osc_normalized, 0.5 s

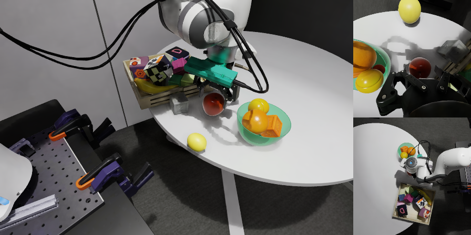R 590 -94 54, -2 0 -100, -22 98 1, 89. Camera 162 -397 498, 46 53 -71, 75 -66 1

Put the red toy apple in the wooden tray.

[0.000, -0.001, -0.086, 0.000, 0.000, 0.000, -1.00]
